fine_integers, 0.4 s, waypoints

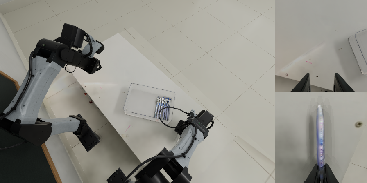R 410 -178 36, 18 7 -98, 28 -96 -2, 7. L 253 303 276, 48 12 -87, 25 -97 0, 29. Camera 134 -118 809, 29 33 -90, 75 -67 0
41041,-17838,3637,-30559,-4284,-2921,709,25335,30265,27607,-29565,-3738,-7800,2941

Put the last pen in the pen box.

37985,-16744,14860,-28955,-10314,-2871,144,25313,30248,27607,-29549,-3758,-7785,3020
